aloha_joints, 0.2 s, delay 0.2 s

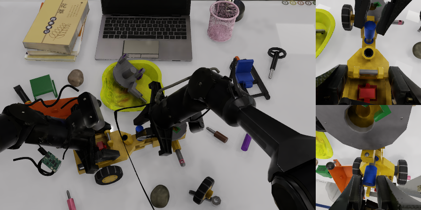R joints 22 112 -84 43 48 82, 368 -5 102, 8 61 -79, -97 -13 -20, 17. L joints -16 107 -62 -61 44 98, 346 69 84, 23 -66 -72, -95 -32 -1, 54. Camera 6 -37 726, 56 -1 -83, -1 -100 0
[-0.285, 1.872, -1.080, -1.065, 0.769, 1.719, 0.60, 0.392, 1.952, -1.466, 0.743, 0.838, 1.431, 0.19]

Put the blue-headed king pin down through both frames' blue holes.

[-0.285, 1.872, -1.080, -1.065, 0.769, 1.719, 0.53, 0.428, 1.902, -1.359, 0.743, 0.673, 1.586, 0.00]
